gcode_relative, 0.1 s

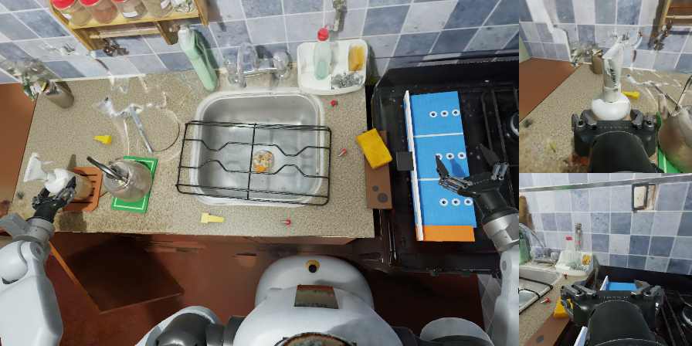R 422 -345 574, 94 24 -26, 25 -97 1, 102. L 366 779 504, 83 22 -51, 26 -97 0, 78. Camera 148 7 1363, 26 16 -95, 3 -99 -16

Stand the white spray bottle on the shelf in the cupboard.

T2 G91 G1 X0.1 Y0.6 Z13.8 A0.1 B-0.2 C0.1 S37.3
